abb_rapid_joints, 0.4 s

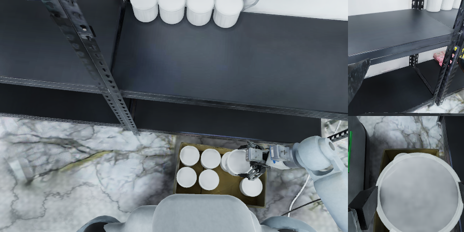R joints -97 23 55 131 18 -27 -73, 240 -182 -168, 2 60 -80, 100 -5 -2, 87. L joints 122 -40 -120 -89 -54 26 80, 294 575 100, 84 -48 -26, -48 -87 3, 101. Camera 93 42 887, 29 0 -96, 1 -100 0
T_ROB_R: MoveAbsJ [-96.6,22.5,54.9,131.2,18.4,-27.3,-73.3], vmax, fine, tool0;
T_ROB_R: g_MoveTo 87.2;
T_ROB_L: MoveAbsJ [122.2,-40.3,-120.1,-88.6,-53.6,26.0,80.5], vmax, fine, tool0;
T_ROB_L: g_MoveTo 101.4;

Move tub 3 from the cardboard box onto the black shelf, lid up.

T_ROB_R: MoveAbsJ [-83.4,-5.8,50.3,133.0,48.3,-26.6,-61.0], vmax, fine, tool0;
T_ROB_R: g_MoveTo 46.4;
